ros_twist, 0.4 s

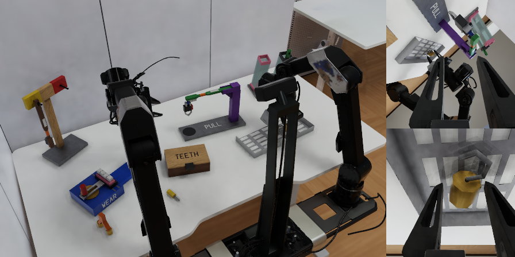R 283 -298 27, 1 -21 -98, 100 3 0, 42. L 401 149 190, 30 -75 -60, 73 -23 65, 35. Camera -504 504 922, 68 -36 -65, -48 -88 -1

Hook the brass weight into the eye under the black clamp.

right_twist: {linear: {x: -0.001, y: -0.002, z: -0.008}, angular: {x: 0.00, y: 0.01, z: 0.02}}
right_gripper: {position: 0.039}
left_twist: {linear: {x: 0.000, y: 0.000, z: 0.000}, angular: {x: 0.00, y: 0.00, z: 0.00}}
left_gripper: {position: 0.037}
